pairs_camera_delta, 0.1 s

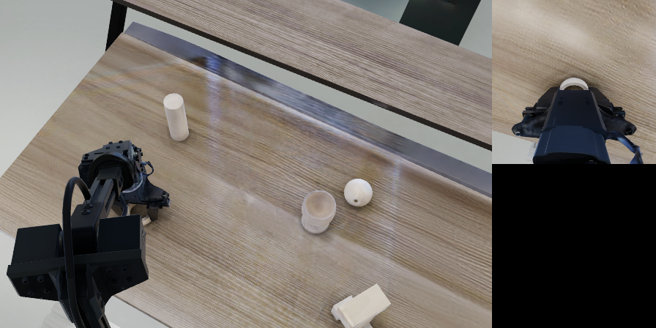R -160 67 864, 0 48 88, 100 8 -5, 42. Camera 810, 0 -48 -88

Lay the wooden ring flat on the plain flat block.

position x=-1 y=-16 z=-18 rotation rx=+0.5 ry=+0.0 rz=+0.0 grip=-11
